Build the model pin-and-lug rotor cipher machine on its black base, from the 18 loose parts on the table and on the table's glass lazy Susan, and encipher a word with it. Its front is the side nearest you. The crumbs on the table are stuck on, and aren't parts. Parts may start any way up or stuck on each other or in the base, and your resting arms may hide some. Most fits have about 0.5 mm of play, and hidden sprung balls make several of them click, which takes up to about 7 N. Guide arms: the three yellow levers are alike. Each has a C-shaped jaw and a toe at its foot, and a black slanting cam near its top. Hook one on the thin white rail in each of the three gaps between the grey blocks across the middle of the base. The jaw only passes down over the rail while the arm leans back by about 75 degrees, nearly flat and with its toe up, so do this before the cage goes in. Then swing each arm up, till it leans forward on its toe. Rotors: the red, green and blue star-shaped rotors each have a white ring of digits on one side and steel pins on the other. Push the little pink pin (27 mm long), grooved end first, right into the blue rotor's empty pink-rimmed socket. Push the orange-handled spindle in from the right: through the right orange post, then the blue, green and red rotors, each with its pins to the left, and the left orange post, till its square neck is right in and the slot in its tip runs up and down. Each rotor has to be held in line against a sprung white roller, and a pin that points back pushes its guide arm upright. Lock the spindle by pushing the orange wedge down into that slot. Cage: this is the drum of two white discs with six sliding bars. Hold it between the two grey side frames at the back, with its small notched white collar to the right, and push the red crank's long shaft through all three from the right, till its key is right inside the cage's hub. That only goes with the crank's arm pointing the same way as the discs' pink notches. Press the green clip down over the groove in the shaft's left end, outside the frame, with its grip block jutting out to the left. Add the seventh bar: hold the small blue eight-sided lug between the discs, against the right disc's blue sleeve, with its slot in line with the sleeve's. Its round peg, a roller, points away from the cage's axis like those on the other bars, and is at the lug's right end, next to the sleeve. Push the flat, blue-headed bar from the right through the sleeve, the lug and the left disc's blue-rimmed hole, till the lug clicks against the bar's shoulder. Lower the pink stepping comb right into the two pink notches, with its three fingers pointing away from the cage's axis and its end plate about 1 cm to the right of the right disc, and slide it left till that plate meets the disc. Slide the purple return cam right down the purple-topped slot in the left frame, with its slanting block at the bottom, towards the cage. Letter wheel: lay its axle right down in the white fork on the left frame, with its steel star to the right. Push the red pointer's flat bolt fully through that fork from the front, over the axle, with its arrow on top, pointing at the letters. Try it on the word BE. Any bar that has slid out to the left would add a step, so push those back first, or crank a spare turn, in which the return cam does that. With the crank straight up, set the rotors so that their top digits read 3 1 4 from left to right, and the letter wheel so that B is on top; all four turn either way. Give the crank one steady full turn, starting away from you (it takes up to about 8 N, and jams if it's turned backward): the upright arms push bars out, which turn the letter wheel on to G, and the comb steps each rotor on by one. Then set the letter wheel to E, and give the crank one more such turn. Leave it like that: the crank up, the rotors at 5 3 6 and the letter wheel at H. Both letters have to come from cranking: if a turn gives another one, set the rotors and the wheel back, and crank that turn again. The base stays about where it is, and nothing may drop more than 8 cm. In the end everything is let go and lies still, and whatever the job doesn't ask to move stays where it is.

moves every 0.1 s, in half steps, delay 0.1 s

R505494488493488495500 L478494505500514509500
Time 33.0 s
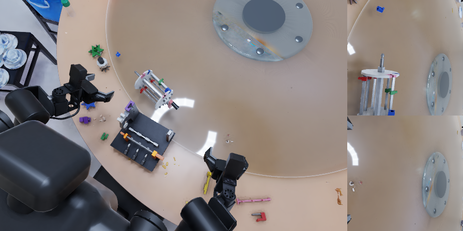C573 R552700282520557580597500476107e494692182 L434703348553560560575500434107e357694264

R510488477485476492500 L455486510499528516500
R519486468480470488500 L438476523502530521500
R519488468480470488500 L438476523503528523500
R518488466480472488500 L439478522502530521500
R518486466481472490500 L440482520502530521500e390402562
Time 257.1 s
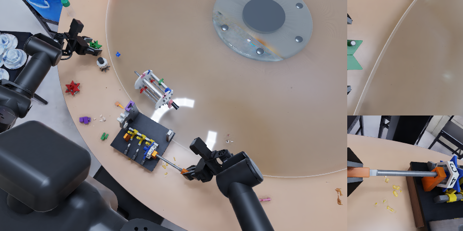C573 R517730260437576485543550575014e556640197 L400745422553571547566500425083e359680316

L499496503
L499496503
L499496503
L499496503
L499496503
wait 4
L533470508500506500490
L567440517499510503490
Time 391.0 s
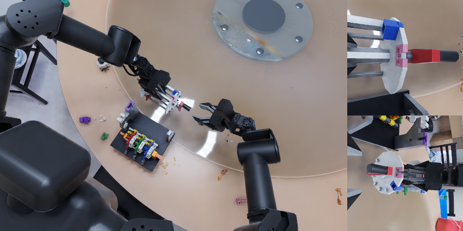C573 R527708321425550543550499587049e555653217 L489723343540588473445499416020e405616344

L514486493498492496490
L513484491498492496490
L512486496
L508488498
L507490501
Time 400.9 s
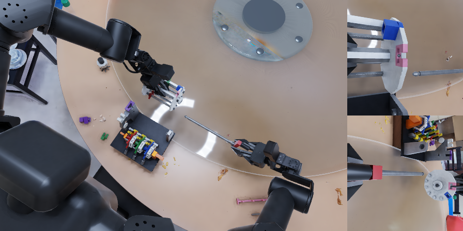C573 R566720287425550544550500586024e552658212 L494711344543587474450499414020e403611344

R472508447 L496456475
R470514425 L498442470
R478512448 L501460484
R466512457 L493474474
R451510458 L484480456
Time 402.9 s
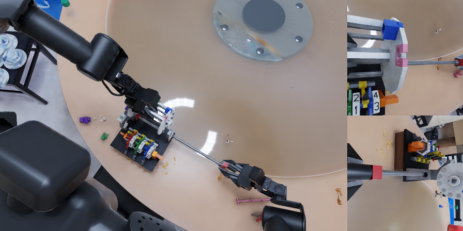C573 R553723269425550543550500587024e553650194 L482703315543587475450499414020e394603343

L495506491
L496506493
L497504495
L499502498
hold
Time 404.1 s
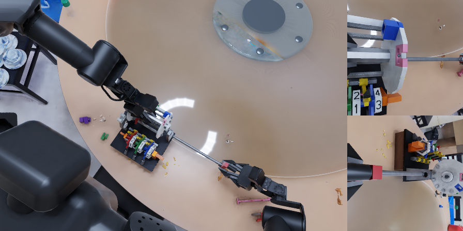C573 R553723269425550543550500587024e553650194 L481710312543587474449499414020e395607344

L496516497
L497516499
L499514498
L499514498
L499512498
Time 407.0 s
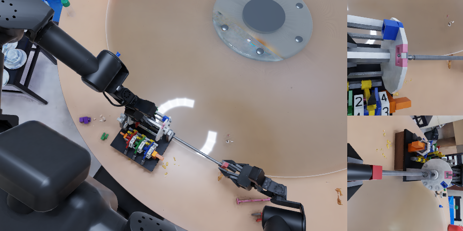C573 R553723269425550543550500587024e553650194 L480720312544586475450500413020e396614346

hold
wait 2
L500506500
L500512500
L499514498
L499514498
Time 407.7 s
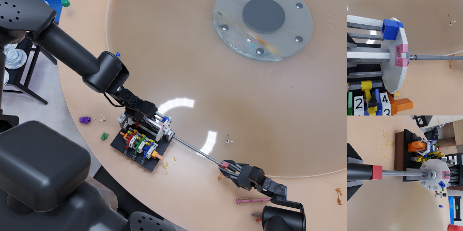C573 R553723269425550543550500587024e553650194 L480722312544586475450500413020e397615346

L500512500
L500510500
L500512500
L500510500
L500506500
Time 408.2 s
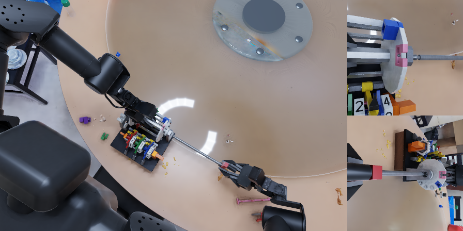C573 R553723269425550543550500587024e553650194 L480725312544586475450500413020e398617346

hold
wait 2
R495498503498500501490
R490498507
R488498508
R494498505
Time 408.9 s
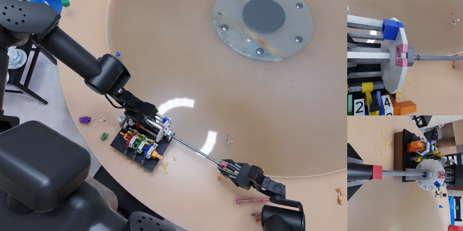C573 R551723270425550543550501587024e553649193 L480725312544586475450500413020e398617346

R496498505
R494498505
R490498507
R490498507
R496498505
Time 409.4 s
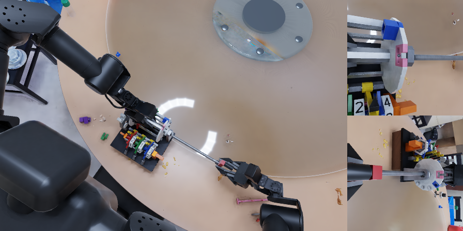C573 R549723271425550543550501587024e553649193 L480725312544586475450500413020e398617346

hold
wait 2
R501500502
R500502504
hold
hold
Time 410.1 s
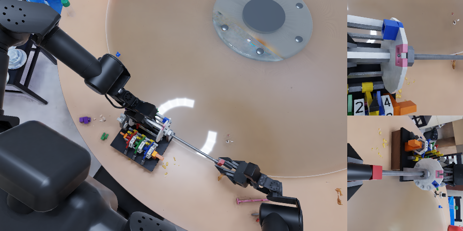C573 R549723272425550543550501587024e553649193 L480725312544586475450500413020e398617346

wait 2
R496500502
R495500503
R493500504
R493500504
R491500505
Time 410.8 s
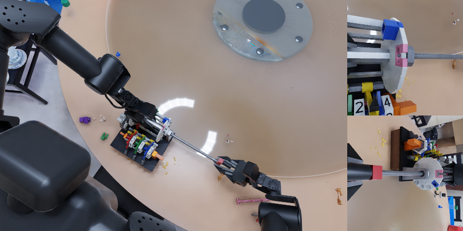C573 R547723273425550543550501587024e553649193 L480725312544586475450500413020e398617346

R491498505
R491500505
R495500503
hold
hold
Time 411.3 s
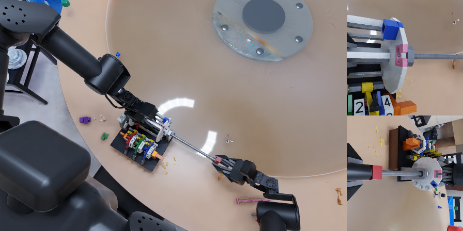C573 R546723273425550543550501587024e553648193 L480725312544586475450500413020e398617346

hold
R479500511
R458500524
R448498529
R449498528
R449498528
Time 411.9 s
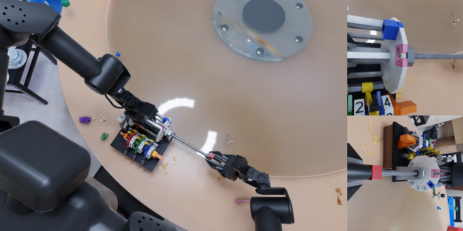C573 R536723279425550543550501586024e553648193 L480725312544586475450500413020e398618346

R448498529
R446498530
R444498531
R444498531
R447498532
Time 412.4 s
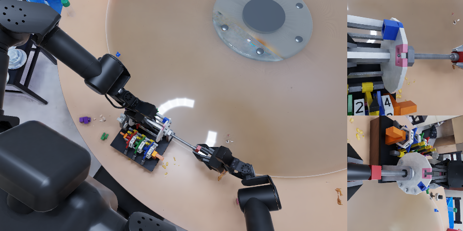C573 R524723286425550543550501586024e553648194 L480725312544586475450500413020e398618346

R447498532
R447498532
R465496520
R476498515
R476498515
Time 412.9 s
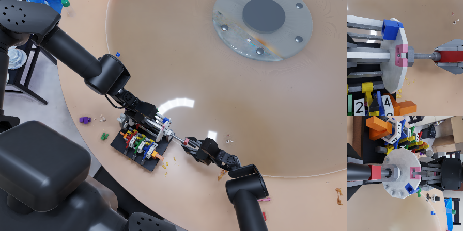C573 R514723292425550543550501587024e553651196 L480725312544586475450500413020e398618346

R474498516
R481498512e495514498
R488498506e495512498
R489498506
R491498505
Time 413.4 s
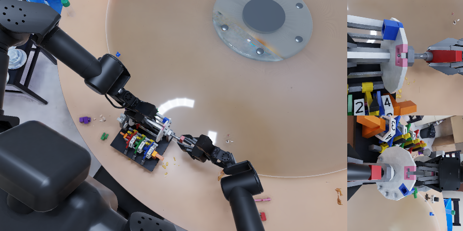C573 R511723294425550543550501587024e552652196 L480725312544586475450500413020e398617346

R490498507
R490498507
R490498507
R490498507
R488498508
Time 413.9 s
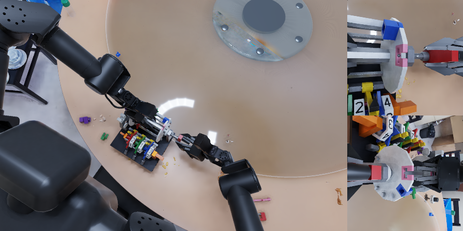C573 R509723295425550543550501587024e552653197 L480725312544586475450500413020e398617346

R487498509
R486498507
R488498506
R488498508
R490498507
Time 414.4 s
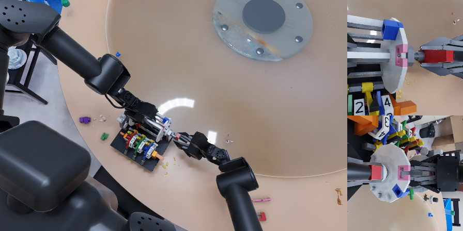C573 R506723296425550543550501587024e552654197 L480725312544586475450500413020e398617346

R493498504
R496500502
hold
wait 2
R498500501500500500514
R500500500500500500505
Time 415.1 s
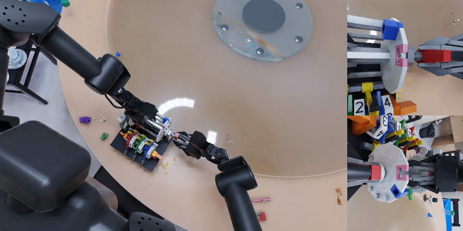C573 R506723297425550543550501587024e552654198 L480725312544586475450500413020e398617346

R504500495
R510502493
R513504491
R513504491
R512502492
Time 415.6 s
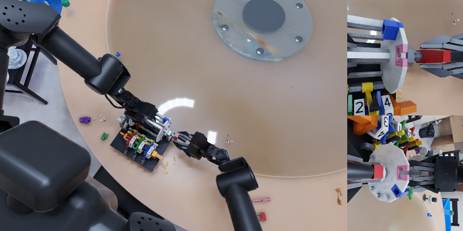C573 R507723296425550543550500587029e552654197 L480725312544586475450500413020e398617346

R510502493
R506502495
R503502496
R503502496
R503502496
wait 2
R500502500500500500471
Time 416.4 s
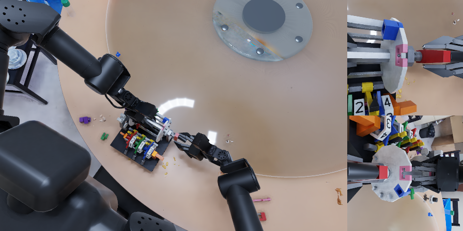C573 R508723295425550543550501587029e552653197 L480725312544586475450500413020e398617346

R500500500500500500471
R500500500500500500477
R500500500500500500477
R500500500500500500476
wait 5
R500498500 L500498500
hold
hold
hold
hold
R498500501
R495500503
R493500504
R491500505
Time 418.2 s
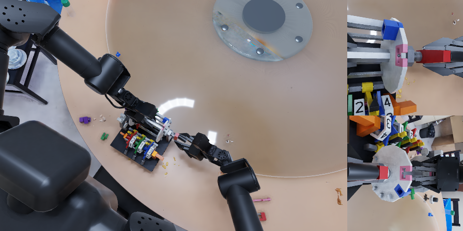C573 R508723295425550543550501587024e552653197 L480725312544586475450500413020e398617346

R489500506
R488500506
R488500506
R489500506
R489500506
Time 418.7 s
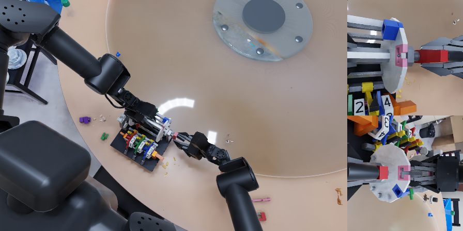C573 R507722296425550543550501587024e552654197 L480725312544586475450500413020e398617346

R488500506
R488500506
R488500506
R489502506
R489502506
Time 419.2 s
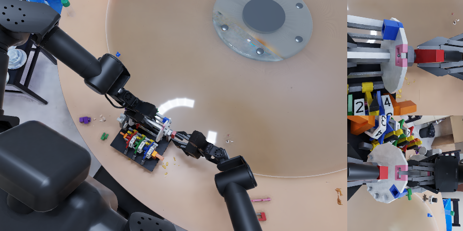C573 R505722297425550543550501587024e552654198 L479725312544586475450500413020e398617346

R493502504
R495502503
hold
hold
hold
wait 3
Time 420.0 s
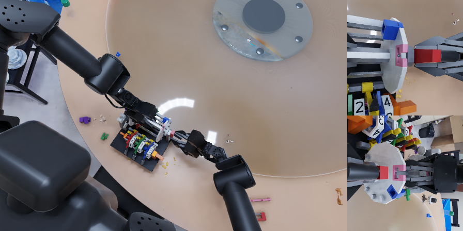C573 R504722298425550543550500587024e552655198 L480725312544586475450500413020e398617346

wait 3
R498500501
hold
R496500502
R494498501
R494498501
R492498502
R492498502
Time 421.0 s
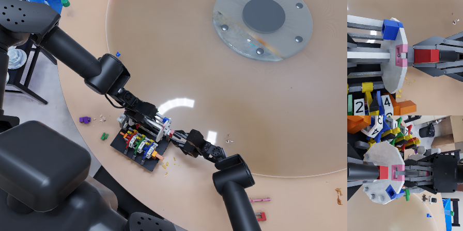C573 R503722298425550543550501586024e552655199 L480725312544586475450500413020e398617346

R492498502
R492498502
R492498502
R492498502
R492498502
R492498502
R492498502
R492498502
R492498502
R492498502
R492498502
R492498502
R496498500501498502514 L500500500500500500514
R497500499501498502514 L500502500500500500505
R497500499501498502513
L493506504
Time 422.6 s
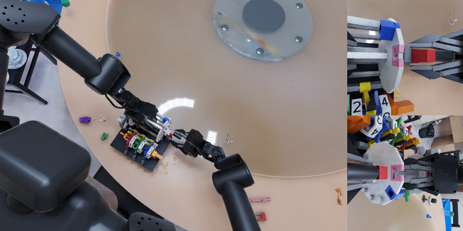C573 R503723298425550543550501587036e552655199 L480724311544586475450500414026e398617346

L495504503
L496504502
hold
hold
hold
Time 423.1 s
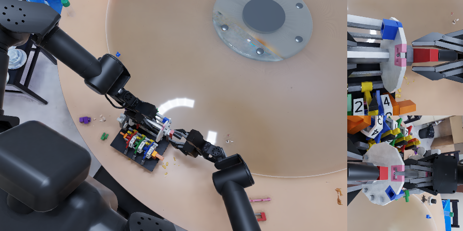C573 R503723298424550542549501587037e552654198 L480725312544586475450500413025e398617346

hold
R512490494
R525482487
R532480483 L495484503
R530480484 L489470506
R531488477500516500507 L490460507
R532496470500530500507 L489460506
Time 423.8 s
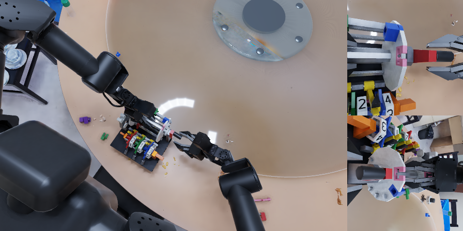C573 R510718295426549547554500584039e553649194 L478721313544586475450500413025e395614346

R524506463497530499505 L479450495502508499519
R517506467497528499500 L467440483503514501519
R512504471498524501500 L466444482503514501514
R515506468498524501500 L461450477504520500500
R517508467498528501500 L451454471505528502500
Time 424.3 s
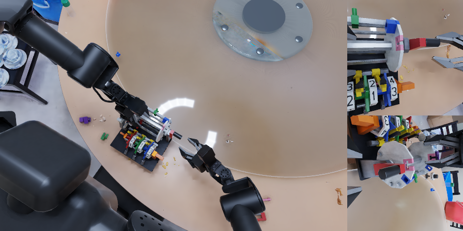C573 R516718288441549564573500568043e553639186 L470708310540587472441502419044e387604344

R516508469498524501500 L458460475505526502500
R516510465498526501500 L456466476505526502500
R523510461498532501500 L444470470505532502500e457478486
R513510464496522502500 L457478477503524501500e464488492
R514510461496524502500 L455484478504524503500
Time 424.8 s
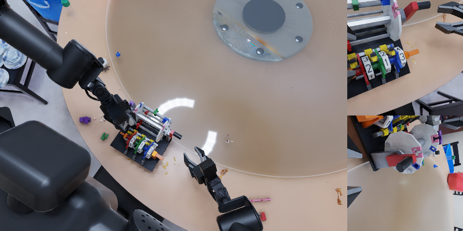C573 R521720280457550576587501549043e552631181 L458701303531589467423504436044e378597341

R525508458500534500500 L441486474508532503500
R515512463497522499500 L458490479505522502500
R514514461496522502500 L457500482503524501500
R526510455498532501500 L442506480505534502500
R530518437496538502500 L430516478505538504500
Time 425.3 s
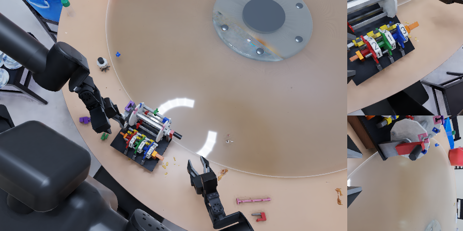C573 R528722271479550584597501524043e551627179 L445700298521591465409506459044e372595339

R529518438498538501500 L432522481506538503500
R529522435496538500500 L436534486506536503500
R531522434496540500500 L437540487507538505500
R530520437498538501500 L442550492505538506500
R527522439499536503500 L446556496505536506500
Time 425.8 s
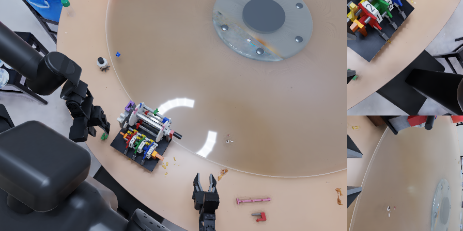C573 R538726255513550586599501485043e550628177 L429710296506594468400505497044e372597339

R517516459496522502500 L466538500503522505500
R516516460496520502500 L473540500502520504500e523522513
R528514454500530500500 L472556508505530502500e534530518
R516516458498524501500 L472546503503524505500
R514514461498522501500 L479548504502522504500
